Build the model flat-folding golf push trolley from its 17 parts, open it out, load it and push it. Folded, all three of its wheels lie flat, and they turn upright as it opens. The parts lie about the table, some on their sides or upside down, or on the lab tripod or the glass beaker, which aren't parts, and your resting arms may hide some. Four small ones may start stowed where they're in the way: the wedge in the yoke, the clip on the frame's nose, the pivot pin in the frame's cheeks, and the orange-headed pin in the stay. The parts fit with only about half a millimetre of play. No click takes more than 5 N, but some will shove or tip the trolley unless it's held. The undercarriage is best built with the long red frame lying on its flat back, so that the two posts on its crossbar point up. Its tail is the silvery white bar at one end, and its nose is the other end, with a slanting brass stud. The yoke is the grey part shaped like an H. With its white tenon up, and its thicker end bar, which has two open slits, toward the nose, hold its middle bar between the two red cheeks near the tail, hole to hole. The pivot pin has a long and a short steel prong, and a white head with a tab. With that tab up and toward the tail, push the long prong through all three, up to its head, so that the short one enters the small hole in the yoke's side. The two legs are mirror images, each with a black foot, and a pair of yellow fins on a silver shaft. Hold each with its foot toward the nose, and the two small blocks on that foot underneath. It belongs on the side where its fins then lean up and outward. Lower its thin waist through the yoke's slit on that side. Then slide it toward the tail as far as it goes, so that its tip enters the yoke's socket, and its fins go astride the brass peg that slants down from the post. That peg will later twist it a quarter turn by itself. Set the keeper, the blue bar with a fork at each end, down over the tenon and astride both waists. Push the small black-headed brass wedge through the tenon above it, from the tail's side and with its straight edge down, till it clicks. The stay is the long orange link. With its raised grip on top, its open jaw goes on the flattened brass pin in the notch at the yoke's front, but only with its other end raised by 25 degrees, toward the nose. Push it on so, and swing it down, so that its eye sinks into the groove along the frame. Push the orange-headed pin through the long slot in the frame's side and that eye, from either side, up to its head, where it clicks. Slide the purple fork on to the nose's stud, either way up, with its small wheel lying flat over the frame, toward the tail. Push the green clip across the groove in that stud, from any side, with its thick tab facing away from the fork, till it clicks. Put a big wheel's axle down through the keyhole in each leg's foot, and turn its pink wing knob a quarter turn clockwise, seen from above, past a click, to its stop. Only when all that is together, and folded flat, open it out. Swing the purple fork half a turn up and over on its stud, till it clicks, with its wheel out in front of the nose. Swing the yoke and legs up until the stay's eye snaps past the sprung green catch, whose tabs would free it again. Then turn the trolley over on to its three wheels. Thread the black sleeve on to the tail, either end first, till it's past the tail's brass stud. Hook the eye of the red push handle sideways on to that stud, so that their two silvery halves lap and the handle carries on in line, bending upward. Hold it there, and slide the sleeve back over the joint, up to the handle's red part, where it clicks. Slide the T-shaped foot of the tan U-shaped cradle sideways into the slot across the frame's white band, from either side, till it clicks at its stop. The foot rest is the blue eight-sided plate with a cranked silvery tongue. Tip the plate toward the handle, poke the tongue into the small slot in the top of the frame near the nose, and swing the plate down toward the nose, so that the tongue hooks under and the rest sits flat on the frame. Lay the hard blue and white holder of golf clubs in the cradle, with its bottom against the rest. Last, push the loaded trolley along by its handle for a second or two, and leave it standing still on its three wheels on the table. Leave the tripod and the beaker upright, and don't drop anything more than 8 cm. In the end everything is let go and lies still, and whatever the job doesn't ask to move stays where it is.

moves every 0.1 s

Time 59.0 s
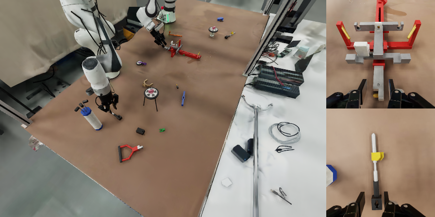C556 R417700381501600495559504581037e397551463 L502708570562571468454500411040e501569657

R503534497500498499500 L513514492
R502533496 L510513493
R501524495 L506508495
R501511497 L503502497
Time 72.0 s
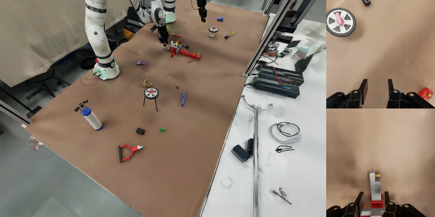C556 R504703569523597488546500589039e430563510 L591665595527595483520477405037e527548699

R499498501 L558512505500492508500
L557514509500491508500
L555518514501491509500
L554520515501491508500
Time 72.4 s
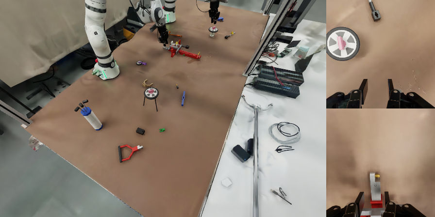C556 R504703569523597488546500589039e430562510 L615672600518598487536481409037e534552686

L553522515501491508500
L553522516501491508500
L554521516501491508500
L555520515502491508500
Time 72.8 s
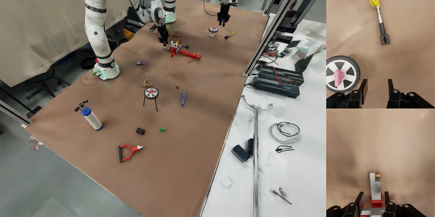C556 R504703569523597488546500589039e430562510 L639682608508599491551488415037e545562674

L553521515502491508500
L554522514502491507500
L551524514502492507500
L548525513502492507500
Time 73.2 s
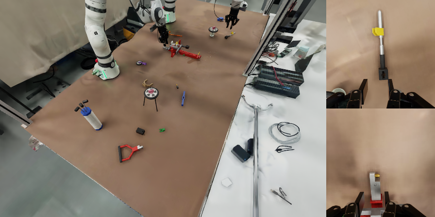C556 R504703569523597488546500589039e430562511 L660692616499600496563497422037e560576667

L527522505501495504500
L508519499
L495509495
hold
